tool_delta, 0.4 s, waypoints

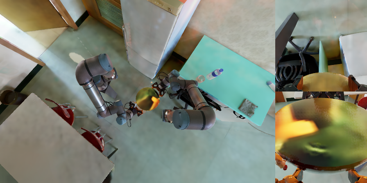R 169 1275 233, -53 72 -45, -64 1 77, 87. L 24 1275 109, 54 71 45, -64 0 76, 88. Camera 1366, 0 98 20, 100 0 0

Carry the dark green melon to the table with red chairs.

R528495526500501499501 L523495475500500500500
